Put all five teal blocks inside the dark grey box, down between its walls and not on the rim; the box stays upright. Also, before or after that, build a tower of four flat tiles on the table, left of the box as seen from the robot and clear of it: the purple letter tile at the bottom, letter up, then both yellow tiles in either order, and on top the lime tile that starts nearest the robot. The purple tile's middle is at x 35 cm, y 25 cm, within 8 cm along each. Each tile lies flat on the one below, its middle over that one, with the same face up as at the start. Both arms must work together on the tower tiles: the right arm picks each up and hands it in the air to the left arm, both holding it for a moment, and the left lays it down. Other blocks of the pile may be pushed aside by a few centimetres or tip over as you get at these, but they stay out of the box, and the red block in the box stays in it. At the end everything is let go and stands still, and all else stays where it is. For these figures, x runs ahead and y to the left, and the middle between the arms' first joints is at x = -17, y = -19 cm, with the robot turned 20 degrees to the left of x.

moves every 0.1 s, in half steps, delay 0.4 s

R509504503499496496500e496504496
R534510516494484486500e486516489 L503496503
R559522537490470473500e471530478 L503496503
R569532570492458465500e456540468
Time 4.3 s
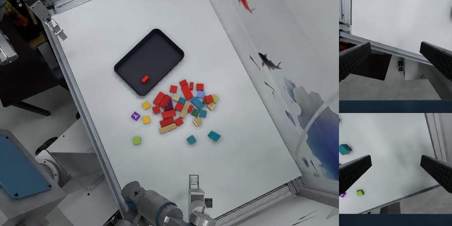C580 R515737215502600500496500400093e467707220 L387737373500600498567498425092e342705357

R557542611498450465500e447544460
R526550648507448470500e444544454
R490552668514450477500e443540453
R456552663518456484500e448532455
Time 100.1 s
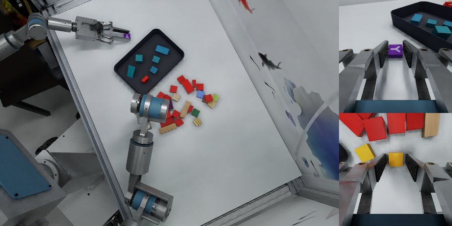C580 R472771288500600501522501402028e469711217 L452769382586551506508499400048e312727329

hold
R500494500 L500490500
R500488500 L500480500
R500486500 L500476500
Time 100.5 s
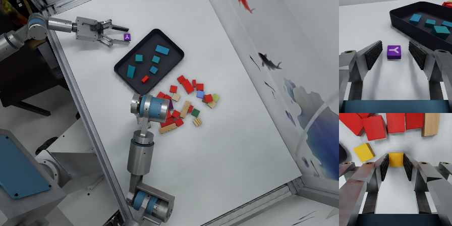C580 R472771288499600501521501402028e470711217 L452768382586550506507499400055e312727329

R500484500 L500476500
R500484500 L500476500
R500486500 L500476500
R500486500 L500476500
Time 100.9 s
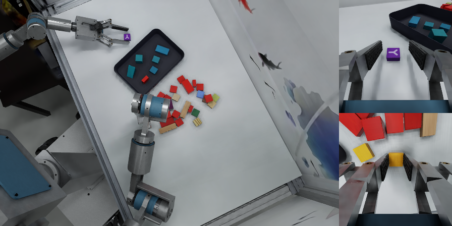C580 R472770287499600500521500402028e471711217 L452765382586550506507499400055e312727329

R499484501 L500476500
R499484501e516492504 L500476500
R499484501e516492504 L500478500
R503492500 L500486500
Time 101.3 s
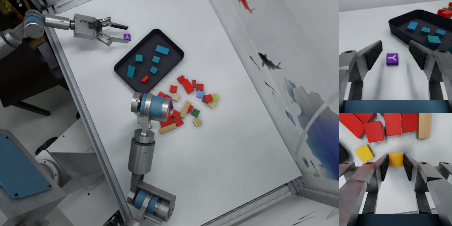C580 R473767287500600500521500402028e472710218 L452761381586550505507499400055e312727330

R503498500 L500496500
hold
hold
hold
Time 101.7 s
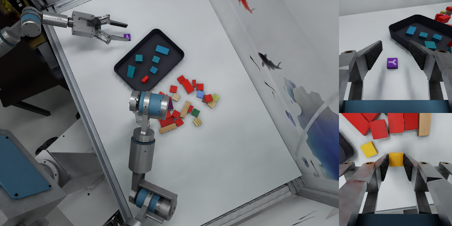C580 R471764288499600500522500402028e473708219 L453756381586550505507499400055e313726331

R501498501500498500490e500500500
R507494501500490500490e503496503
R516488501500478500490e507494504
R524482504501470499490e510488507
R531476505501466499490e511486508
R534474505499460499490e513482513
R534472502499458499490e514480511
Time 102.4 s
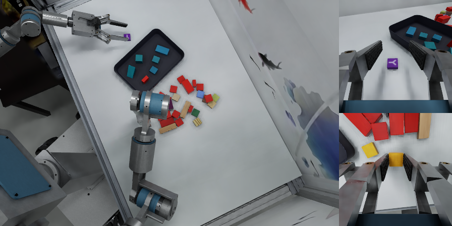C580 R473763288499600500530501405028e474707220 L452756381586550505507499400055e313726331

R534472502500458500490e516482510
R533472504500460500490e513482510
R528474502500464500490e513482510
R523478502500470500490e511484508
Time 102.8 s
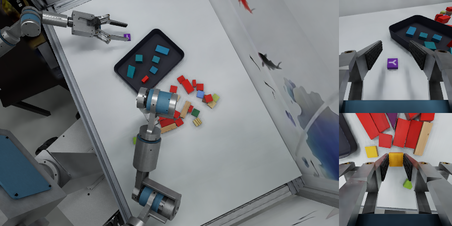C580 R479758289500600500554500416028e476705221 L452756381586550505507499400055e313726331

R517482503499476501490e507488507
R510490501499486501490e504492504
R504496499e503500500
hold
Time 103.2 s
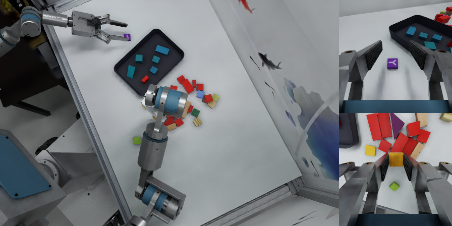C580 R485752290500600500578500437028e479701223 L452756381586550505507499400055e313726331

hold
hold
hold
L525506452497510500500e515502496
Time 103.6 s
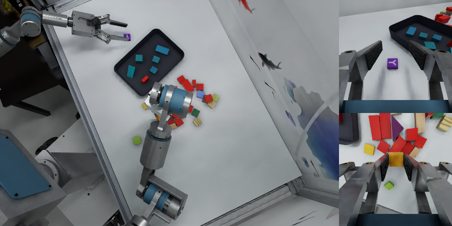C580 R487751289499600500581500442028e480699224 L452756381586550505507499400055e316727330

L582512326494538503500e559508485
L627502188493570502500e606508474
L582490287494548500500e573502482
L562470273499552499500e580496480
L558456211506570494500e600490472
L538452260504558493500e583490475
L510478409503522497500e535494490
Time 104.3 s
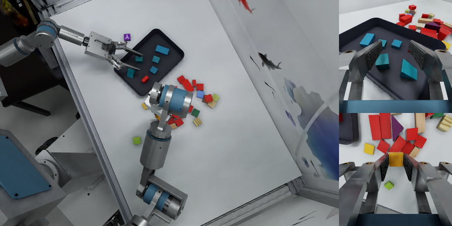C580 R487751289499600500581500442028e480699224 L470757337582551474473495404055e328727327

L501496484
hold
hold
hold
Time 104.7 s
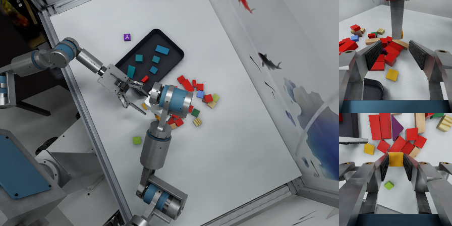C580 R487751289499600500581500442028e480699224 L478749295570550449441499419055e341726323

R493500507
R485498513
R485498513
R480498514
R480500514 Le496496518
R480500514 Le496496521
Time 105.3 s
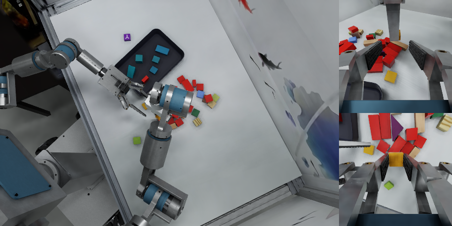C580 R486751290499600499581501442028e479699225 L478749296570550449441499419055e342726323

R482500513
R483498514
R482500516
R480500514
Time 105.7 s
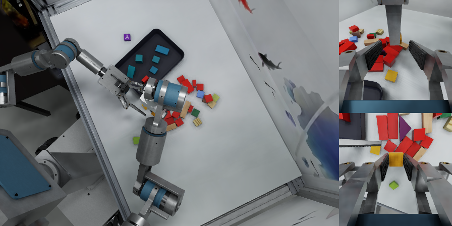C580 R482751293499600500581501442028e477698227 L477750296570550449442499419055e341726324

R485500510
R489500509
R494500506 L500500500500500500460
L500500500500500500460e499496510
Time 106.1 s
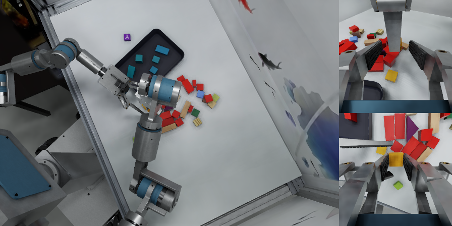C580 R478751296499600500581501442028e475697229 L477750296570550449442499419055e341726325

L500500500500500500460e499496510
L500500500500500500474
L500500500500500500474
L500500500500500500474
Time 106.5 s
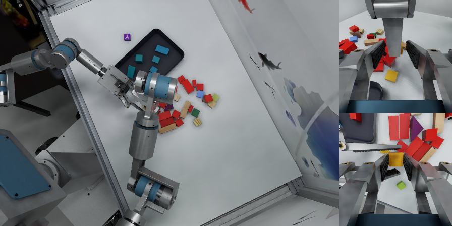C580 R477751297499600500581501442028e473696230 L478750296570550449442499419027e341726325

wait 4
R500500500500500500516
R500500500500500500516
R500500500500500500515
R500500500500500500505
hold
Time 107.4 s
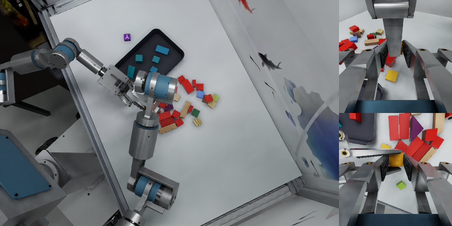C580 R477751297499600500581501442029e473696230 L478750296570550449442499419027e340725326

hold
hold
R501488499
R501478499
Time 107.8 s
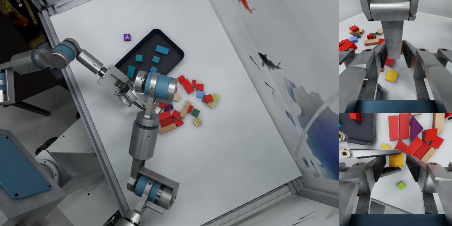C580 R477751297499600500581501442043e474696230 L478750296570550449442499419027e340725326

R503474497
R503474497
R506476497 L496494504
R507478496 L492488506
R507478496500500500506 L490484507
R507478496500500500506 L489484509
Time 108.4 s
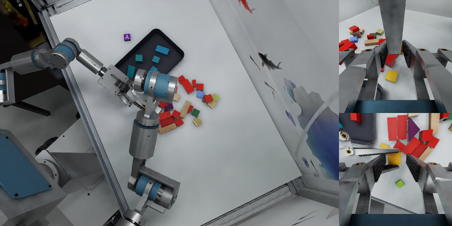C580 R478746297500600499581500442043e474694231 L478749296570550449442499419027e340725327

R508478494500500500507 L489486509
R508478494 L489486509
R508478494500500500506 L490486507
R507478496 L490486507
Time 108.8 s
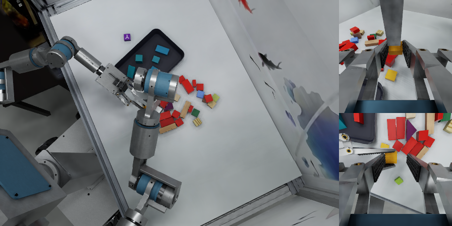C580 R478741296499600499581500442047e475692232 L476747297570550449441499419027e339725328

R507478496500500500505 L489484509
R507476496 L489484509
R504486496 L494492506
hold
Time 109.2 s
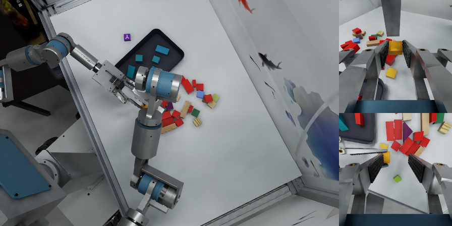C580 R480737295499600499581500442053e477690233 L473744299570550449441499419027e338725329

hold
hold
L500508534499490501490e490502502
L500530623496468501490e460508503
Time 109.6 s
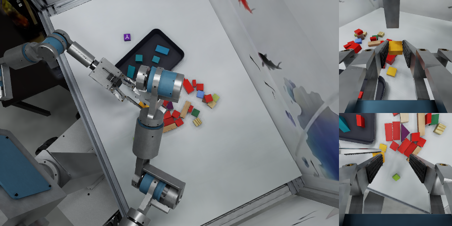C580 R481734294500600499581500441055e478688233 L472742300570550449441499419027e337725330

L484554729494442503490e428512502
L449568802497426503490e407510501
L411564815503424500490e402506500
L394548770506436500490e415502498
L418526671506460503490e448498499
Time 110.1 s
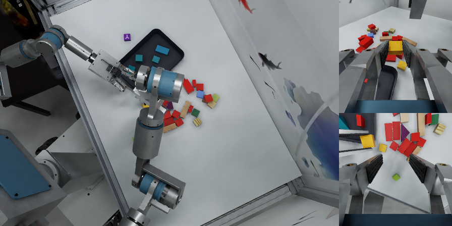C580 R481734294500600499581500441055e478688233 L471747325580549465462496408027e329726331

L464508566503484500490e480498500
L493502513
hold
hold
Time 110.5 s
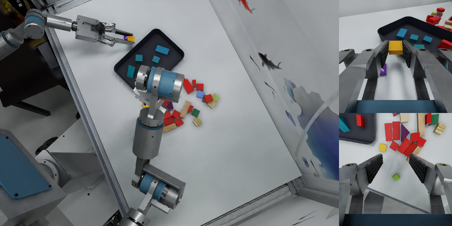C580 R481734294500600499581500441055e478688233 L455757378586551502504499400027e315727330

hold
R494516509500504500500e496506499
R479554527500516500500e483518497
R462594542500530500500e467528496
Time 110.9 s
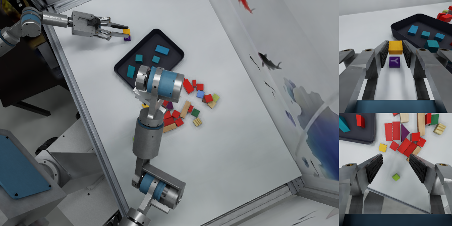C580 R481734294500600499581500441055e478689233 L452758383586550507508499400027e312726331

R450616546500534500500e459532496
R450610538500530500500e462528496
R465574522500520500500e473520496
R485530507500508500500e489510497
R496506501
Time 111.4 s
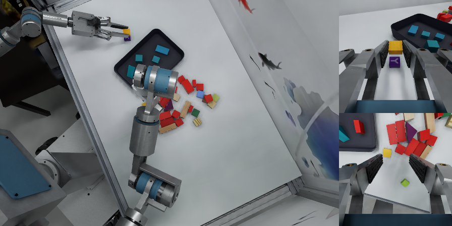C580 R475750302500600500568500426055e474692233 L452758383586550507508499400027e312726331

hold
hold
hold
R501500499500502500479
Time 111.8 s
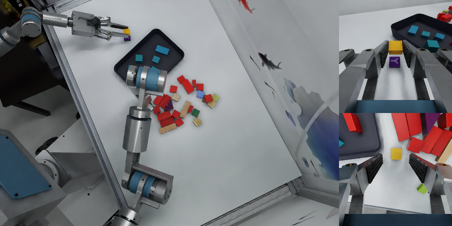C580 R470760304499600499561500421055e469695232 L452758383586550507508499400027e312726331

R503502497500504500479
R500502497500504500465
R500502497500504500479
R501508496500502500482
R501512496500502500494
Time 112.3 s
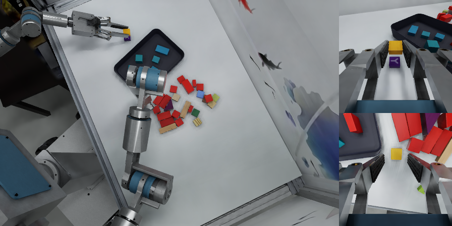C580 R470760304500600500560500420034e469695232 L452758383586550507508499400027e312726331

R501512499
R501512499500502500505
R501512499500500500505
R501512499500500500505
